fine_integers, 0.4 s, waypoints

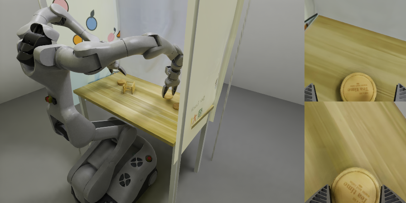R 661 -219 58, 15 27 -95, 87 -50 -1, 72. L 629 263 108, 55 20 -81, 35 -94 0, 114. Camera -397 -884 766, 67 52 -53, 61 -79 1
66128,-21901,5758,-25525,-14776,-4043,7194,62880,26330,10807,-28460,-5178,-9168,11422

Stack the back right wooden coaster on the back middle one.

65700,-24463,6050,-25607,-14747,-4000,5814,62889,26326,10813,-28465,-5171,-9194,11594
